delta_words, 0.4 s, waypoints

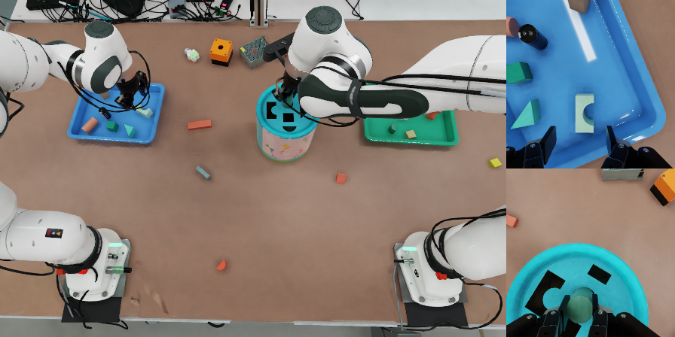R 92 789 541, -10 98 18, 85 -1 52, 30. L -438 932 625, -9 99 5, 48 0 88, 62. Camera 1024, -2 93 36, 100 2 0

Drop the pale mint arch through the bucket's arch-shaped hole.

R right 1 tipaway 0 close 29 L right 0 tipaway 0 close 1
